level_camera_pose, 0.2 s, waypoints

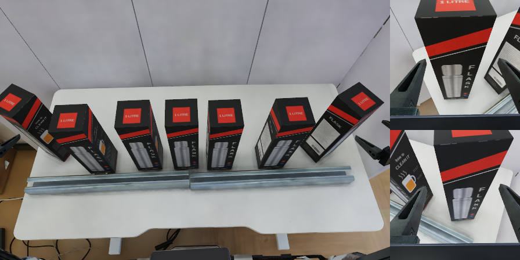R 466 622 338, -44 30 85, 89 -1 46, 96. L -537 627 352, 46 27 85, 88 1 -48, 97. Camera 891, -1 87 49, 100 1 0
R617655335456530585589499546096 L366657338546527585588501452097

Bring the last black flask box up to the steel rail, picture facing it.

R618657335452528583587500550097 L364657339547527584587500451097
